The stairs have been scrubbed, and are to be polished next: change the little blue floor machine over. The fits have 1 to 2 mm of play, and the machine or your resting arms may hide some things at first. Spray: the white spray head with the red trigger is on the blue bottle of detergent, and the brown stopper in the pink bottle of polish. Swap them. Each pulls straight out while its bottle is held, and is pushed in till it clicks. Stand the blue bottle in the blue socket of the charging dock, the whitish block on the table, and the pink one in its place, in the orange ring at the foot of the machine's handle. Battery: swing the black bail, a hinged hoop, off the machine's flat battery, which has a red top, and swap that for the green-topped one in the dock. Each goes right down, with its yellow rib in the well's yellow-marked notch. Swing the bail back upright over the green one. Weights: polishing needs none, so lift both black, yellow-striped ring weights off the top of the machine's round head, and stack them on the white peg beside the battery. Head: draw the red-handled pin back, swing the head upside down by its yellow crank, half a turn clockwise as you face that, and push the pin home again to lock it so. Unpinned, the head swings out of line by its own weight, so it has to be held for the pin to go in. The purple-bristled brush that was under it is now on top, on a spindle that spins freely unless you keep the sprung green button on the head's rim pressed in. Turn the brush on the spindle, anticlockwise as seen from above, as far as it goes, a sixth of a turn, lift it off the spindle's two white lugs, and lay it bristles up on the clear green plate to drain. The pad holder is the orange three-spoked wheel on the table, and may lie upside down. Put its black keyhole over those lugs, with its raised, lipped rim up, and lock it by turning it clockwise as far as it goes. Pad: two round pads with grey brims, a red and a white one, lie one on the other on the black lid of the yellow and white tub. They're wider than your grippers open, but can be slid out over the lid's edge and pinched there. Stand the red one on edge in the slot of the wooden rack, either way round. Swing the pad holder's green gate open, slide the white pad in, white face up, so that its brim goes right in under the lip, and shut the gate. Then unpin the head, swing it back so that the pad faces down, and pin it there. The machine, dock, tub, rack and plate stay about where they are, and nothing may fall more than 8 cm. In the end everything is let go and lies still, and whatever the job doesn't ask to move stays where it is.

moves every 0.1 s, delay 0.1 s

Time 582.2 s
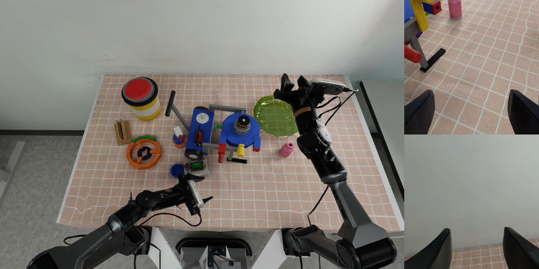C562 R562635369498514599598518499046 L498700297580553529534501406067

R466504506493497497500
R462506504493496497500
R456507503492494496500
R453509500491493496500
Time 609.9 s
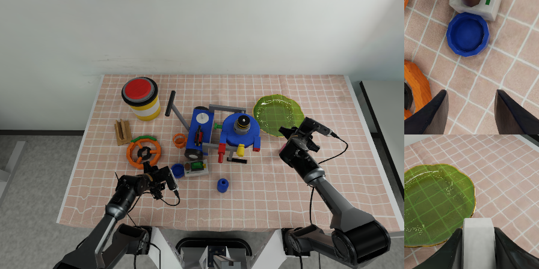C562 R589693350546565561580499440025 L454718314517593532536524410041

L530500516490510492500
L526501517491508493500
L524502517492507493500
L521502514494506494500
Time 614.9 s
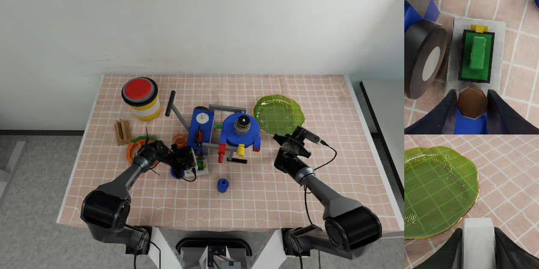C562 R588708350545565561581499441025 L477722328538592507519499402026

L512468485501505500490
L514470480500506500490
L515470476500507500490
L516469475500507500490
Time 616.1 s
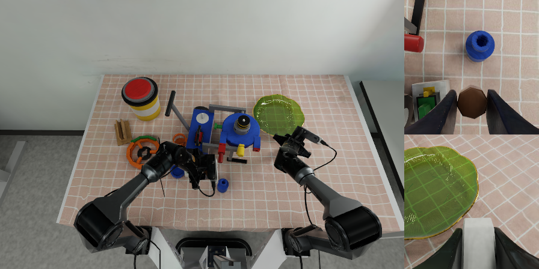C562 R588708350545565561581499441025 L498705311538592498497499400026

L529500499501503500490
L525499500501502499490
L521498501
L515497502
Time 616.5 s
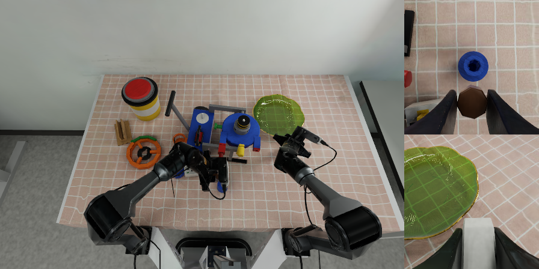C562 R588708350545565561581499441025 L507706310537593495493498400026

L513496502502501499490
L511496502
L511496501
L511497501
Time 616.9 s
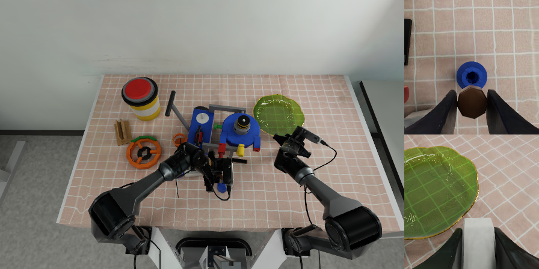C562 R588708350545565561581499441025 L510707309537593495491498400026

L512497501502501499490
L512497502
L509496502
L506495503
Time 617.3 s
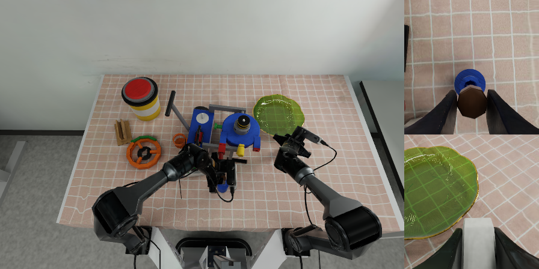C562 R588708350545565561581499441025 L513707308537593494490498401026

L504495503
L504495503
L504495503
L504495503
L502496503
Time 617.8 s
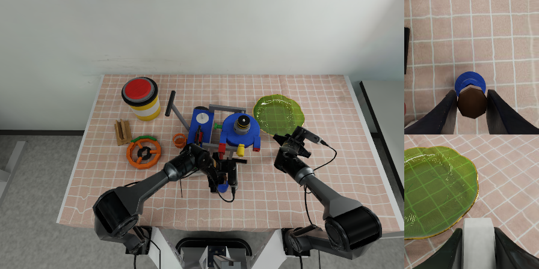C562 R588708350545565561581499441025 L514707308537593495490498401026

L501498502
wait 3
R501501500 L500501500
R501502500 L500502500
L500505499499500499490
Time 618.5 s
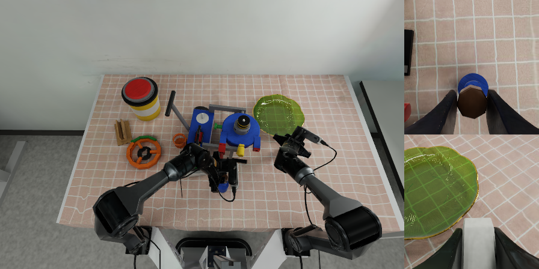C562 R588708350545565561581499441025 L514706309538592496490500400026

L500508498498500498490
L499509497497500498490
L499509497497500499490
L499507498
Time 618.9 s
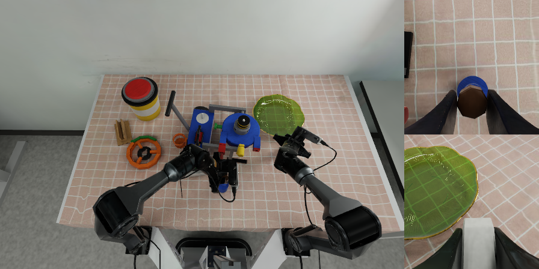C562 R588708350546565561580499441025 L515708309540592495491499400026

L498505498
R499501500 L498504498
R499502500 L498504498
R499505501 L498504498
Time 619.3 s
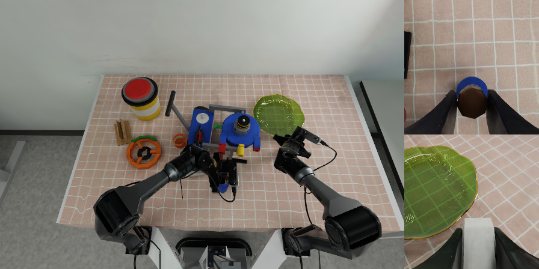C562 R588708350546565561580499441025 L515708309540592495491499400026

R499508501 L498503498
R499510501 L498504499
R499510501 L499504500
R499510501 L499506500
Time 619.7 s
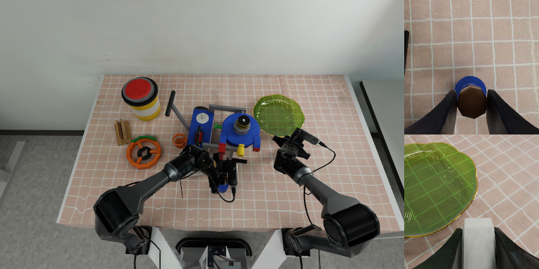C562 R588711350546565561580498441025 L515709308540592494491498400026

R498510501 L500508500
R498509500 L500510500
R498508500 L500510500
R498508499 L500507500
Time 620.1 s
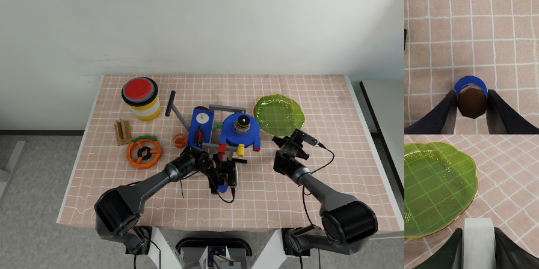C562 R588712351546564561580499440025 L514711308540592494491497400026

R497508499 L500507500
R497508498 L500508500
R497508498 L500508500
R497508498 L500507499
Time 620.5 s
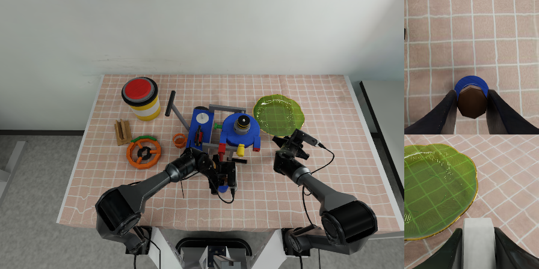C562 R588712351547563562580499440025 L515713309540591495491498400026

R497508498 L498509498
R498508498 L497509498
R498507498 L497509497
R499504499 L496509497
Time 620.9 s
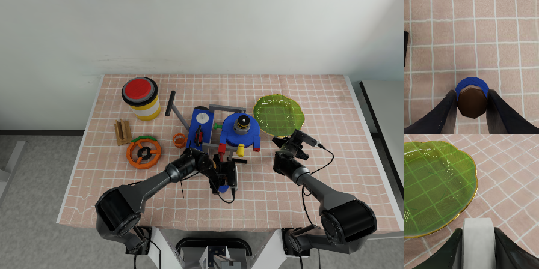C562 R588714351546564561580499441025 L516713309542591495491499400026

L496509497
L496509497498501502490
L496509497498501502490
L496508497
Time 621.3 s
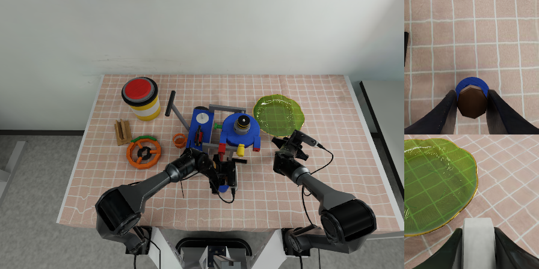C562 R588714351546564561581498441025 L516713309542591495491499400026

L497507498
hold
hold
hold
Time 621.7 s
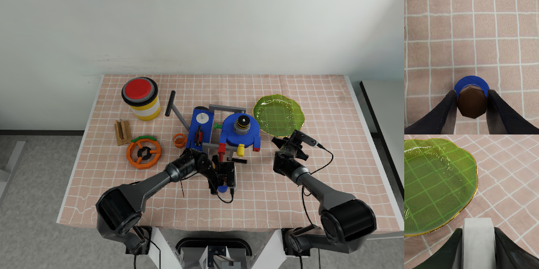C562 R588714351546564561581498441025 L514715309541591494491498400026

R500500500500501500521 L500498499
R500500500500501500521 L500495499
R500499500500500500517 L500489499
R502494501 L500481500
R500490499 L492474504501498500490
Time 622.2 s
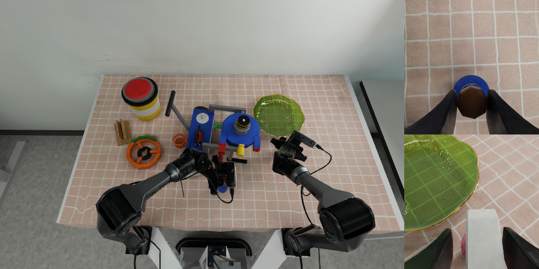C562 R587716350545567560580499440044 L514715308540591493491497400026

R498487496 L484468509502495499490
R495482490 L473466514503492497490
R494479486 L467465518504489496490
R494478483 L464468517504489496490
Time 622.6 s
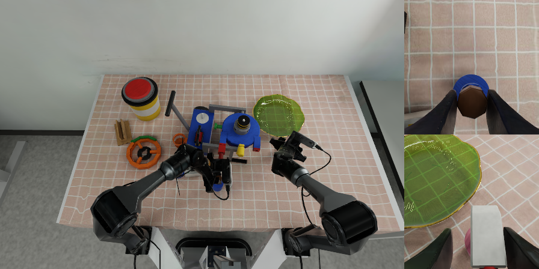C562 R585714348544566561581500441044 L508710310538592494495495400026

R495480485 L461472512503489497490
R497482487 L459474509503489497490
R498484490 L459475508504489497490
R499487494 L459476505505488497490
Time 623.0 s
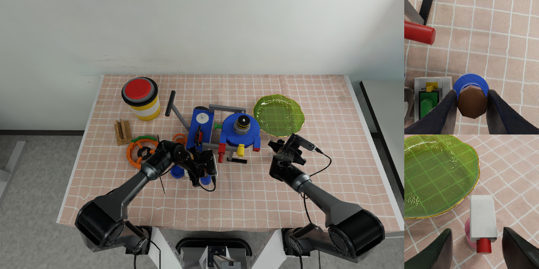C562 R582710344544566560581500441044 L494705315539592499509496400026

R501490498 L459476502505488497490
R502491500 L459477500504488497490
R502491501 L458481501504487497490
R502491501 L458485502504486498490
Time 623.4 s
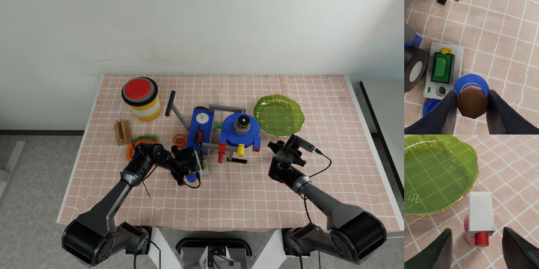C562 R581709342545566560581499441044 L480701315540592506523497403026

R502491501 L470487502504489498490
R502493501 L481494510504490497490
R502496500 L488499517504491497490
R501498500 L491501521504492497490
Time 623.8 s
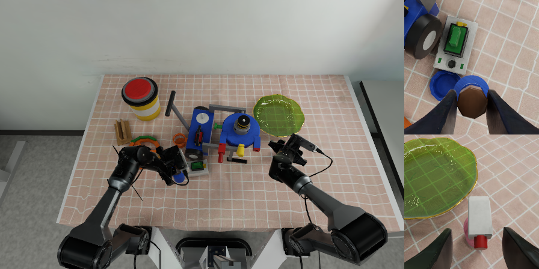C562 R582707343546565560580499440044 L469702316538592511535496406026

L493501522504492498490
L496499518504494498490
L497498516504495498490
L498497514504496498490
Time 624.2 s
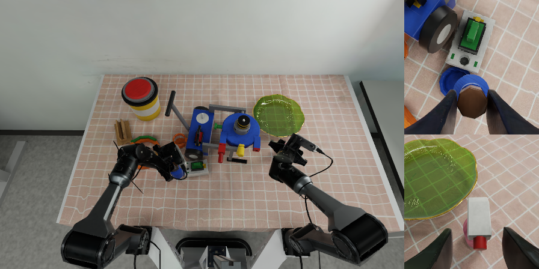C562 R582707343546565561580499440044 L467705321538592513541496409026

L498496513504496498490
L499496513504496498490
L499496513503496498490
L499495513503497498490
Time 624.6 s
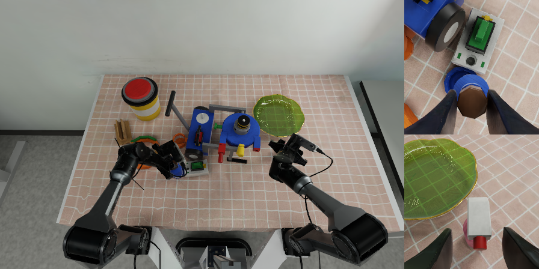C562 R582707343546565561580499440044 L466707323537592514544496410026

L499494511504497498490
L500492510505498498490
L501490509505498498490
L501490507504498499490
